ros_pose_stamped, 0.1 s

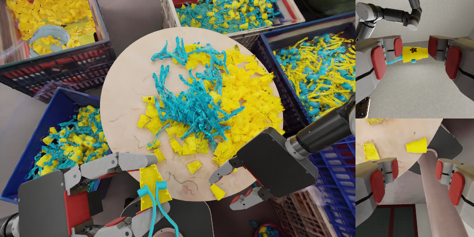R 307 -188 82, -40 37 -84, -83 -54 15, 81. L 370 21 395, 22 -89 41, 97 24 0, 51. Camera 393 9 668, 27 -10 -96, -7 -99 9
right_pose: {position: {x: 0.3071, y: -0.1878, z: 0.0820}, orientation: {x: -0.835, y: 0.472, z: 0.274, w: 0.066}}
right_gripper: {position: 0.0805}
left_pose: {position: {x: 0.3702, y: 0.0211, z: 0.3945}, orientation: {x: 0.337, y: 0.429, z: -0.517, w: 0.659}}
left_gripper: {position: 0.0514}

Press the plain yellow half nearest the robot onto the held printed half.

right_pose: {position: {x: 0.3076, y: -0.1925, z: 0.0630}, orientation: {x: -0.863, y: 0.429, z: 0.261, w: 0.055}}
right_gripper: {position: 0.0803}
left_pose: {position: {x: 0.3692, y: 0.0223, z: 0.3961}, orientation: {x: 0.338, y: 0.428, z: -0.519, w: 0.659}}
left_gripper: {position: 0.0508}
